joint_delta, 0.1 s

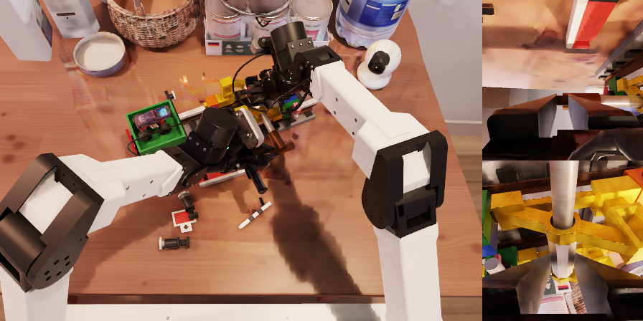R joints 20 136 118 -43 -14 3, 512 -43 79, 34 42 -84, -42 87 27, 23. L joints -40 116 68 14 22 14, 374 -80 73, 36 -76 -53, 90 43 0, 12. Camera 3 -4 784, 45 -2 -90, 2 -100 3

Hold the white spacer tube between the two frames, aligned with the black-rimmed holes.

R500500500500500500486 L518512521487512513488
